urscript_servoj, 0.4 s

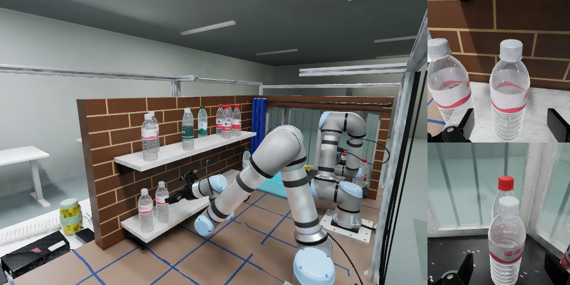R joints 6 -73 138 -218 -98 5, 155 -931 214, -6 -90 -43, -100 6 0, 87. L joints -78 -108 -123 25 87 1, 678 364 259, 89 13 -43, 15 -99 0, 88. Camera -125 1032 774, 61 -76 -22, -78 -62 0
servoj([0.1029, -1.2764, 2.4129, -3.8117, -1.7039, 0.0815]) # right
rq_move(1) # right
servoj([-1.3667, -1.8857, -2.1522, 0.4395, 1.5184, 0.0178]) # left
rq_move(0) # left

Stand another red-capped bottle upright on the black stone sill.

servoj([0.2226, -1.2668, 2.2399, -3.6028, -1.5710, -0.0195]) # right
